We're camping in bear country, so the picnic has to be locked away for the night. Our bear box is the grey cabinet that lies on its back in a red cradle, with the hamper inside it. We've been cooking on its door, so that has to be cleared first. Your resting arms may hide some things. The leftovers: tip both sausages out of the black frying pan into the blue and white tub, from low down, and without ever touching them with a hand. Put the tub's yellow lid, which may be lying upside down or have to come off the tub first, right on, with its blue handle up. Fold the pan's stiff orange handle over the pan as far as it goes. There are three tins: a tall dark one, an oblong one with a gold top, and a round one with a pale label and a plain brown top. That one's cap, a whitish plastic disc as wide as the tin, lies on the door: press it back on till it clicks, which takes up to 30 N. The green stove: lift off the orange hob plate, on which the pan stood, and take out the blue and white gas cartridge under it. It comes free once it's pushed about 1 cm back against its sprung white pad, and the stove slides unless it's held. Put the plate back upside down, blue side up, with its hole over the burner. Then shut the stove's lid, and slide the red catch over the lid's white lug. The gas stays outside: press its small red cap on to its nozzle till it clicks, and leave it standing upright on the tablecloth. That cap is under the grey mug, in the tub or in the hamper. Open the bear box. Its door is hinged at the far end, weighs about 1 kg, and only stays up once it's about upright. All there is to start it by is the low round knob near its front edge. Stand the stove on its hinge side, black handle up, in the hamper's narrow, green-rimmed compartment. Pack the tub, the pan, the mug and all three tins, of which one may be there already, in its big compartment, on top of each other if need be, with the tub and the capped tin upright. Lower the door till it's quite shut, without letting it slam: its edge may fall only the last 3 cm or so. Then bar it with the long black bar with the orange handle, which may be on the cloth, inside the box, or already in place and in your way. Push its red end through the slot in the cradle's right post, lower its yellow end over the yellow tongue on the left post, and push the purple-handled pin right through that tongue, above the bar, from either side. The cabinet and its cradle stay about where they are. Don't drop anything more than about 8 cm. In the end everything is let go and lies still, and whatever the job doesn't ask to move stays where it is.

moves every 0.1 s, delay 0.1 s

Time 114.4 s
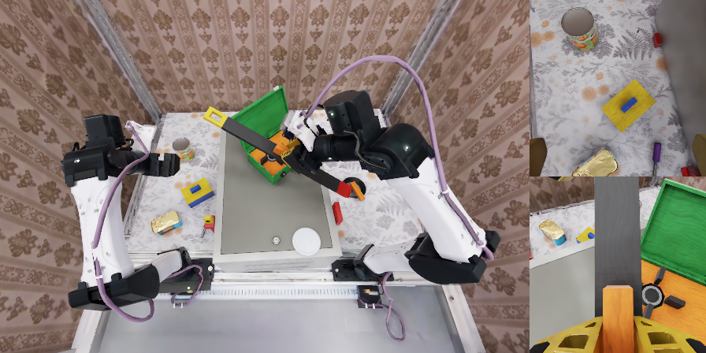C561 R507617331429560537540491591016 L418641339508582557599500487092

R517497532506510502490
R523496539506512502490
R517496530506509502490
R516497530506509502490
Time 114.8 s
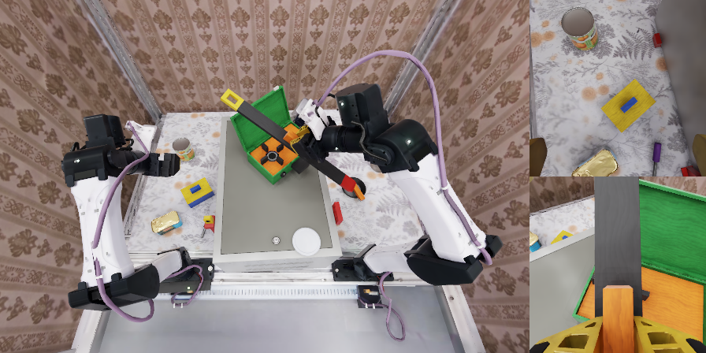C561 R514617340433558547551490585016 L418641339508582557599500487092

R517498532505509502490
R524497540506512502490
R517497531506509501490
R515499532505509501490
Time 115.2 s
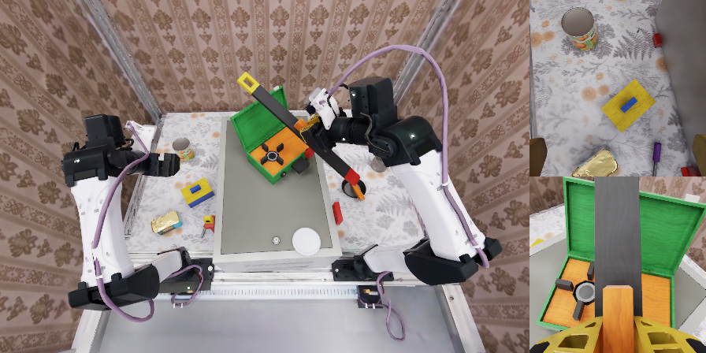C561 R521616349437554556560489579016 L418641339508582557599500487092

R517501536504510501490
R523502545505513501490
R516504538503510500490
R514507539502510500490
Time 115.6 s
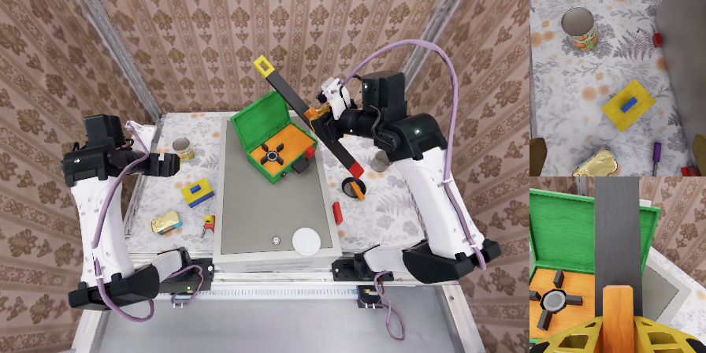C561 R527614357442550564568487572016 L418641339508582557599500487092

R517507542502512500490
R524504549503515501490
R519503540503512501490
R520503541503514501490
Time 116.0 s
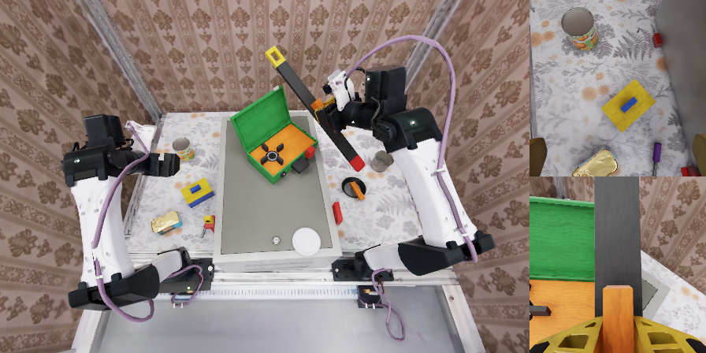C561 R533615366447550569574487566016 L418641339508582557599500487092

R523501543504515502490
R529502549504518502490
R524502541503515501490
R523506541502516501490
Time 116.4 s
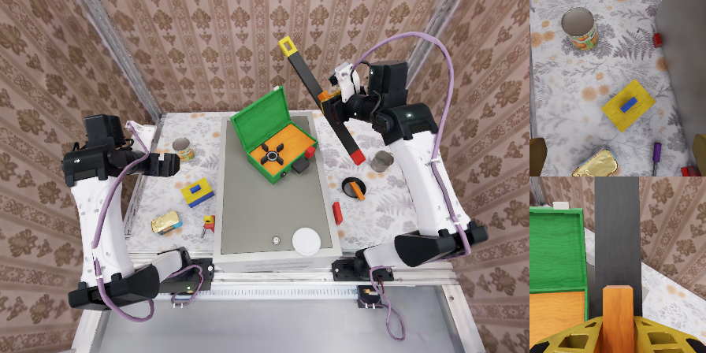C561 R539617375454548575581488558016 L418641339508582557599500487092

R525507542502517502490
R530508548503520502490
R525506540503517501490
R523513538501517501490
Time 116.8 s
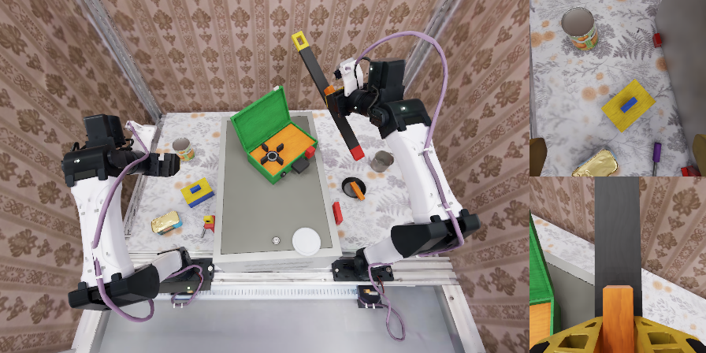C561 R544620384462548579587490548016 L418641339508582557599500487092

R524518537500517501490
R528525541498519501490
R524524535498516500490
R521533532495516500490
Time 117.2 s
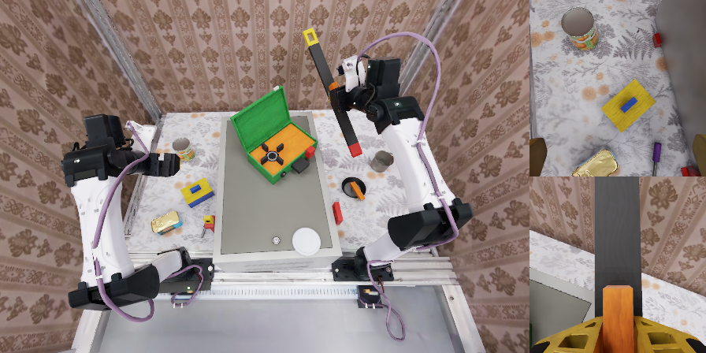C561 R549624392470548582592491539016 L418641339508582557599500487092

R520538529495516500490
R522544530493517501490
R519539526494515500490
R518541524494515500490
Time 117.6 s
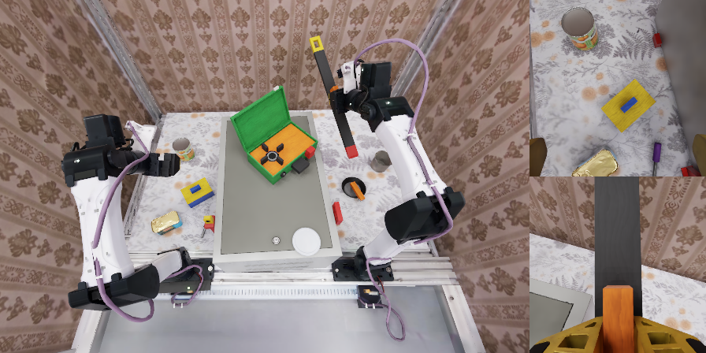C561 R552633398477553581595495531016 L418641339508582557599500487092

R517544521493514500490
R516550521492515500490
R515542519493513499490
R515546518492513499490
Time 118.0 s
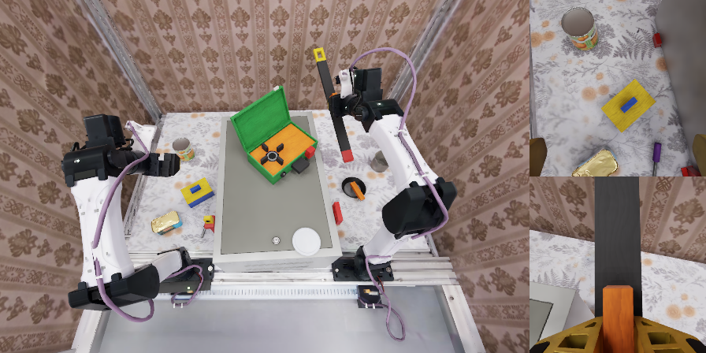C561 R554643401482559579597498524016 L418641339508582557599500487092

R514547516492513499490
R514554516491514499490
R513546514492512498490
R513548514492512498490
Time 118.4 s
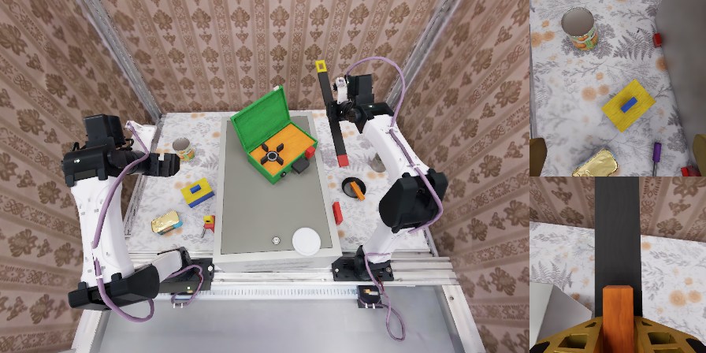C561 R556654404487565575598501517016 L418641339508582557599500487092

R513549513492512498490
R513555513490513498490
R512548511492512497490
R513550511491512497490
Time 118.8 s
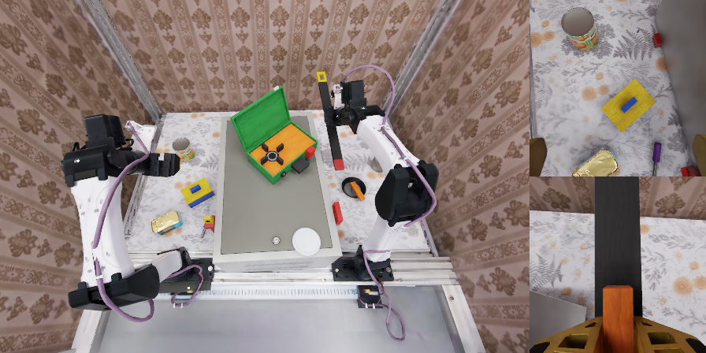C561 R557665406490571570599503511016 L418641339508582557599500487092

R513550510491513497490
R513556512490513498490
R512546510492511497490
R512546509492511497490
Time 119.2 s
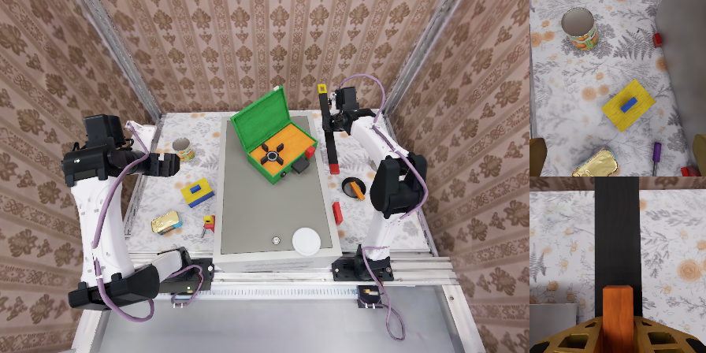C561 R558678408494577563600504505016 L418641339508582557599500487092

R513544510493512497490
R513550512492513497490
R513542511493511496490
R513538510495510496490
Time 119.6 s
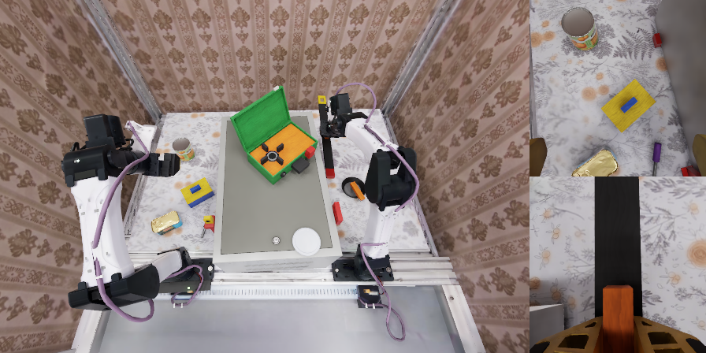C561 R558690409497583556600505498016 L418641339508582557599500487092

R513530509497509496490
R513529510498508496490
R513531510497508496490
R513528509497508495490
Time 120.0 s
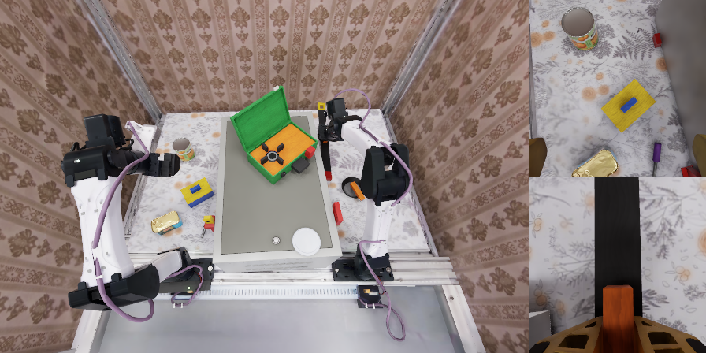C561 R558698410498585553600505495016 L418641339508582557599500487092

R513525507498507495490
R513520507499506495490
R512519506500506495490
R512522505499506495490
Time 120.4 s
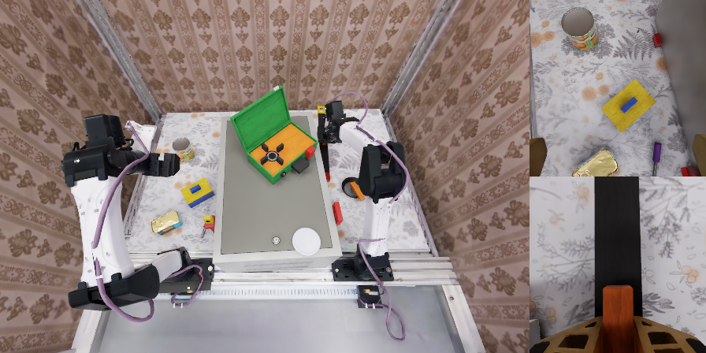C561 R559702411499585552600505494016 L418641339508582557599500487092

R513525503498506495490
R513527501496506495490
R513529499496506494490
R513526499496506494490
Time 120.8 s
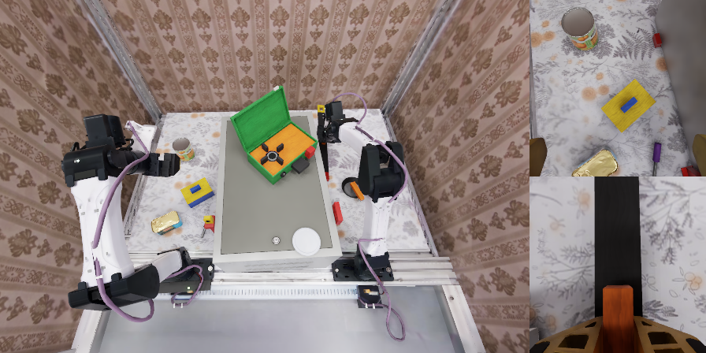C561 R558703412499585553600506493016 L418641339508582557599500487092

R513523499497505494490
R513521498497505495490
R513521498496505495490
R513522497496505494490
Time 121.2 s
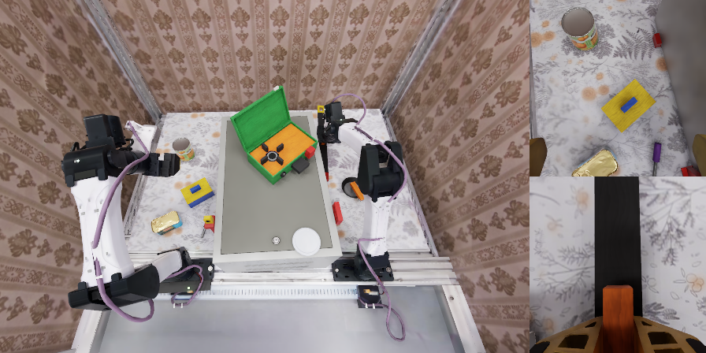C561 R558704412499585553600506493016 L418641339508582557599500487092

R513522497496505494490
R512520497496505495490
R509513497497504497490
R506505498499503498490
